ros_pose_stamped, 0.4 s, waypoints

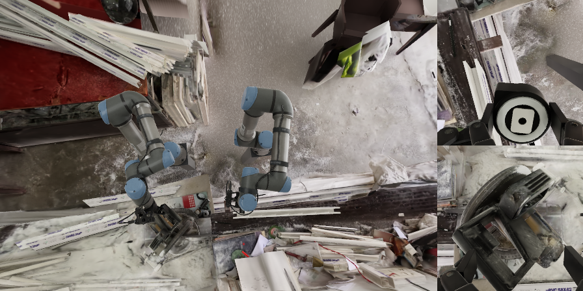R 376 -364 443, 51 1 -86, 2 -100 0, 88. L 341 90 329, -1 0 -100, -97 24 1, 58. Camera 262 -31 1638, -18 2 -98, 11 99 0
right_pose: {position: {x: 0.3763, y: -0.3638, z: 0.4430}, orientation: {x: -0.965, y: -0.011, z: -0.262, w: 0.004}}
right_gripper: {position: 0.0876}
left_pose: {position: {x: 0.3407, y: 0.0904, z: 0.3290}, orientation: {x: 0.617, y: -0.787, z: -0.004, w: 0.002}}
left_gripper: {position: 0.0578}

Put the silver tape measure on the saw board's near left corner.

left_pose: {position: {x: 0.3664, y: -0.0030, z: 0.2497}, orientation: {x: 0.628, y: -0.778, z: -0.002, w: 0.000}}
left_gripper: {position: 0.0175}
